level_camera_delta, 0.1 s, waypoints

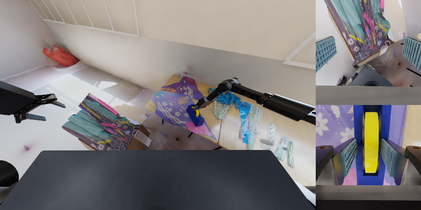R 362 668 499, -7 97 25, 97 0 25, 36. L -504 358 248, 3 95 31, 74 -22 64, 84. Base. Camera 786, 0 77 64, 100 0 0

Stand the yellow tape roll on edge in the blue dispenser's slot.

R501473499500501500514 L500500500501500501500 B500500500
